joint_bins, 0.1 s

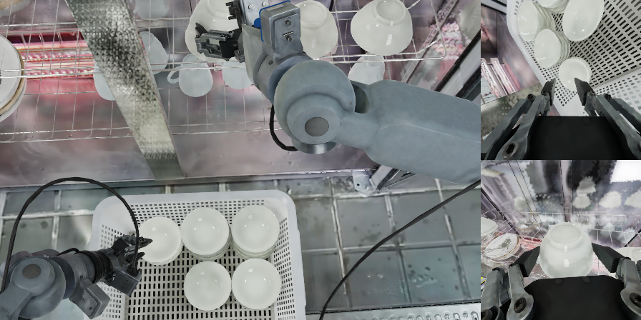R joints 13 54 -43 113 108 -21 63, 617 10 592, 84 29 -45, 29 -95 -7, 97. L joints 77 -24 -7 -110 43 -16 31, 338 225 190, 34 -46 -82, -58 58 -57, 37. Camera 112 37 1193, 38 -4 -92, -11 -99 0

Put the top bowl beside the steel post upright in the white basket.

124 121 132 136 131 134 124 142 136 129 122 127 128 126 120 96
